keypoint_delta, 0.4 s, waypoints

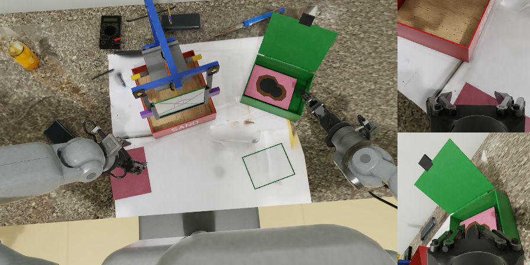R 311 917 347, -31 51 80, 63 74 -23, 21. L -191 1011 182, 28 93 25, 67 0 -75, 82. Camera 1044, 0 97 24, 100 0 0

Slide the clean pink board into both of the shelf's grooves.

R500500500497496501502503499 L500517498504500497498500504
